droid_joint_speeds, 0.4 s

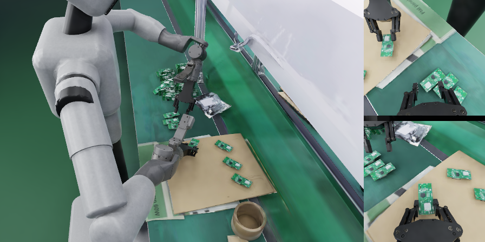R joints 21 61 -76 -119 44 11 -14, 314 -50 51, 52 64 -57, 78 -62 2, 31. L joints -57 51 78 -88 -20 -8 -79, 316 129 79, -39 -53 -76, -80 60 0, 43. Camera 131 -784 869, 15 73 -67, 98 -20 0

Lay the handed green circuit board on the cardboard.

[-0.29, -0.19, 0.00, -0.08, 0.06, -0.05, -0.72, 0.72, -0.91, -0.31, 1.31, 0.47, -0.47, -0.91, 0.00, 0.42]
